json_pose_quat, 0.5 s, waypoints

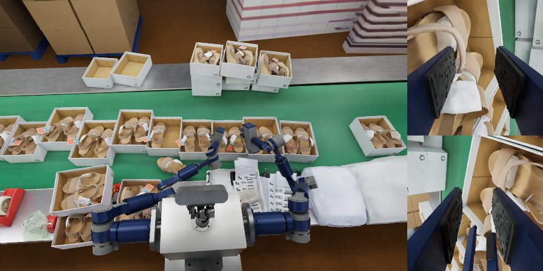R 571 -268 212, 76 17 -63, -60 -19 -78, 25. L 601 -150 146, 75 -30 -59, 52 -28 81, 35. Camera -175 10 1300, 56 -3 -83, -5 -100 1
{"right": {"position": [0.571, -0.268, 0.212], "rotation": [0.330, -0.720, 0.543, -0.279], "gripper": 0.025}, "left": {"position": [0.601, -0.150, 0.146], "rotation": [0.367, 0.754, 0.475, 0.266], "gripper": 0.035}}

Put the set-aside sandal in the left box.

{"right": {"gripper": 0.026}, "left": {"position": [0.568, -0.138, 0.171], "rotation": [0.362, 0.757, 0.475, 0.264], "gripper": 0.034}}
